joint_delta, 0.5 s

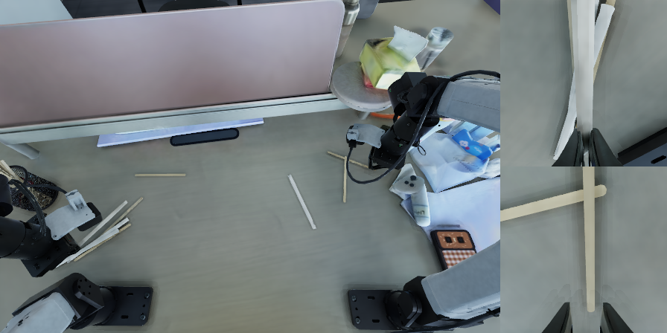R joints -2 108 72 -55 0 -67, 331 -326 35, -2 -1 -100, 90 -44 -1, 19. L joints 33 58 34 -66 0 73, 109 381 57, 1 1 -100, -64 -77 -1, 7. Camera 60 -3 554, 44 1 -90, 1 -100 -1

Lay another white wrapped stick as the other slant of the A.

R500500500500500500501 L117479485489498056493
